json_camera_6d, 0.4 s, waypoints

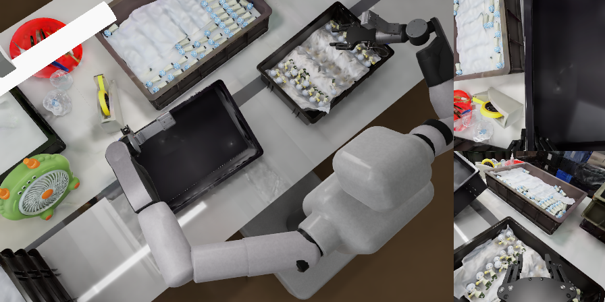R 373 -391 1293, -83 -10 55, 18 -98 9, 41. L -307 -50 1238, -15 -20 97, 51 82 25, 16. Camera 1387, 0 -26 -96
{"right": {"position": [0.373, -0.391, 1.293], "rotation": [-0.535, -0.170, -0.828, 0.176, -0.981, 0.088], "gripper": 0.041}, "left": {"position": [-0.307, -0.050, 1.238], "rotation": [0.846, -0.532, 0.017, 0.512, 0.822, 0.248], "gripper": 0.016}}

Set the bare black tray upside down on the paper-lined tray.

{"right": {"position": [0.285, -0.313, 1.290], "rotation": [-0.568, 0.116, -0.814, -0.198, -0.980, -0.002], "gripper": 0.040}, "left": {"position": [-0.358, -0.132, 1.185], "rotation": [0.863, -0.502, 0.049, 0.354, 0.672, 0.650], "gripper": 0.000}}
